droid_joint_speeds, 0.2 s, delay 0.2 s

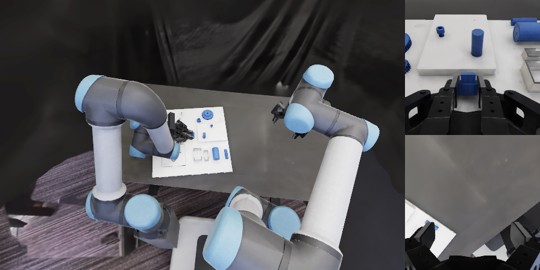R joints -204 -116 116 -90 -89 18, 334 -250 306, 0 2 -100, -68 -73 -1, 85. L joints -187 -53 138 -197 -144 63, 426 132 29, 13 -83 -54, -99 -15 0, 20. Camera -151 37 1080, 48 3 -87, 8 -100 1

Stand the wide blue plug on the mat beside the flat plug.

[0.00, 0.00, 0.00, 0.00, 0.00, 0.00, 0.00, -0.33, -0.50, -0.01, 0.68, 0.73, -0.14, 1.00]
